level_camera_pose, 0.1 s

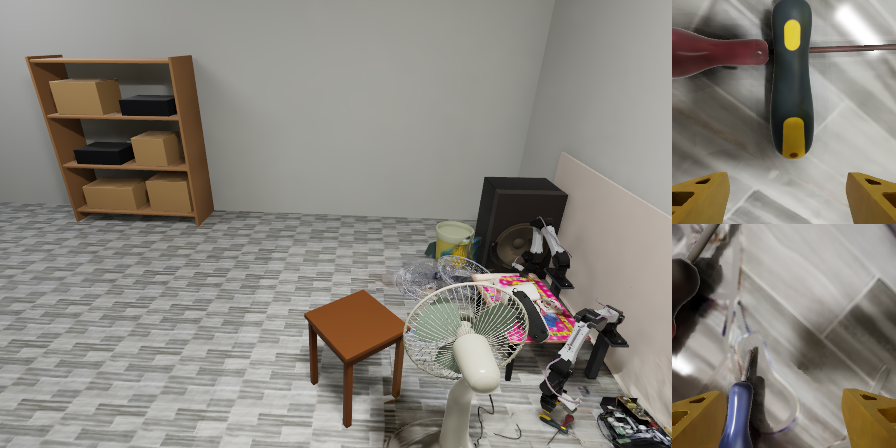R 1304 1558 2329, -21 95 25, 77 0 64, 58. L 997 1541 1264, 5 100 -7, -80 0 -59, 60. Camera 1640, 0 43 90, 100 0 0
R826890832479595525577500564058 L749885566505600493420500441060

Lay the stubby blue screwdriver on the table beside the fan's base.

R826892827480595525579501561063 L749885566505600493420500441059
